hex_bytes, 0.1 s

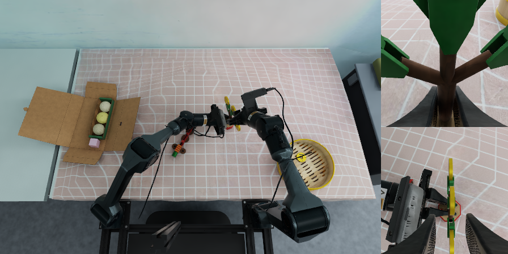R 185 795 355, -19 81 56, 94 0 33, 28. L 176 963 393, 90 40 16, 17 1 -99, 14. Camera 1016, 0 94 35, 100 0 0

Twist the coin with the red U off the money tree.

800800800800800800B86800800800803805805FFF
